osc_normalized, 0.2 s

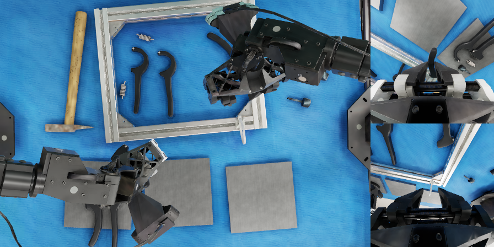R 72 -119 116, -30 2 -95, 28 -95 -11, 40. L -70 92 84, 4 -11 -99, -60 79 -11, 16. Camera 1 -3 836, 2 -1 -100, -2 -100 1

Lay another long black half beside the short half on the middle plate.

[0.081, 0.088, 0.006, -0.045, 0.011, -0.059, -0.26, -0.050, 0.017, -0.001, 0.006, -0.013, -0.095, 1.00]
